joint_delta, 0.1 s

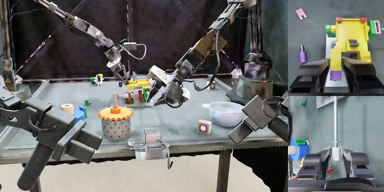R joints 36 19 16 -53 50 -10, -159 -29 81, 35 56 -75, -5 -79 -61, 16. L joints 15 5 30 -22 26 34, 85 43 78, -3 -53 -85, -100 3 1, 16. Camera -1022 106 369, 95 -11 -30, -12 -99 0

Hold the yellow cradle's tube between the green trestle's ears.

R501493515472500519484 L500500500500500500484
